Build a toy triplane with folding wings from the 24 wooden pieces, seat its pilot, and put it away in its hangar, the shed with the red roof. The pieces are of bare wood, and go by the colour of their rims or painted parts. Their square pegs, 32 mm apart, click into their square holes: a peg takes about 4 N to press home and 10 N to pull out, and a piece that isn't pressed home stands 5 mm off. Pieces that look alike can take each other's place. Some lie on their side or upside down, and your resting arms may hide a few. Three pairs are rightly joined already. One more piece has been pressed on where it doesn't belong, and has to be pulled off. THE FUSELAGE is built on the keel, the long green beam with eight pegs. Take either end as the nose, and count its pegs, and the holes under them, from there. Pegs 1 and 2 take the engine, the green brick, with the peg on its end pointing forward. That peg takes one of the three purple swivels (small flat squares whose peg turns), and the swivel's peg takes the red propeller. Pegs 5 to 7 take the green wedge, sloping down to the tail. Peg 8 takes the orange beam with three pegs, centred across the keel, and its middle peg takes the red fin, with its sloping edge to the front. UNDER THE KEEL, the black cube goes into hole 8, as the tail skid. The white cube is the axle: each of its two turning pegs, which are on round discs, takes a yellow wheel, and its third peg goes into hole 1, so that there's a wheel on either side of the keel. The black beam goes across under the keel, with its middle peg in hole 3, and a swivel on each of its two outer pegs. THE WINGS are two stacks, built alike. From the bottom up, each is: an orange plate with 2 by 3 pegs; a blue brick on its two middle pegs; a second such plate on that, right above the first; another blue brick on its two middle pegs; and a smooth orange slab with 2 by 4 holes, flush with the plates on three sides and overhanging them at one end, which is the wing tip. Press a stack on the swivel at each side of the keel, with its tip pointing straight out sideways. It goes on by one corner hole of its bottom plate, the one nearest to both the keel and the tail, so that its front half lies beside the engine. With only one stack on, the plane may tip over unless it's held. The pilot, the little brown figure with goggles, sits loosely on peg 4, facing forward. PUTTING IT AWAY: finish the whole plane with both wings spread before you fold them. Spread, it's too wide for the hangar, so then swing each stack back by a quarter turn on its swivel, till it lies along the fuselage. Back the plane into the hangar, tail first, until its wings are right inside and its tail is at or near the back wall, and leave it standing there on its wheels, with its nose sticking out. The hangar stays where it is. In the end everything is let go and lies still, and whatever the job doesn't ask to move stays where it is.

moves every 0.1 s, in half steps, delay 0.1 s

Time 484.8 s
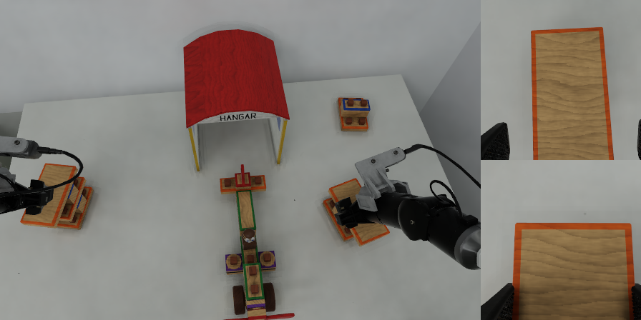C559 R555678327481585549593500536063 L404655322507588548599499488074

R500512500
R500512498
R500512498
R500508498
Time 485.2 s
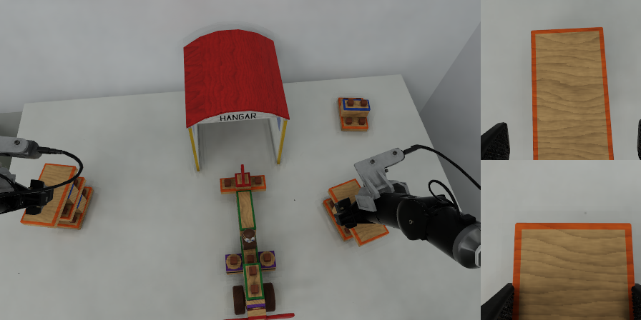C559 R555679327481585549593500536063 L404655322507588548599499488074

R500508498
R500508498
R500508498
R502506496
R502506496
R503506494
R503504494
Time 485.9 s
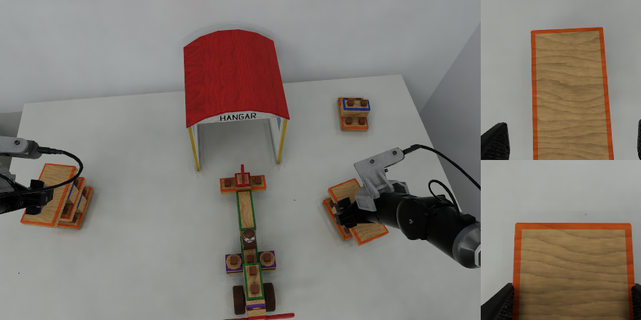C559 R555679327481585549593500536063 L404655322507588548599499488074

R503504494
R503504492
R503504492
R503506492
R503506494
R503506494
R503504494
R503504494
R503504494
R503504494
R503504494
R503504494
R501504494
R500504496
R500496504
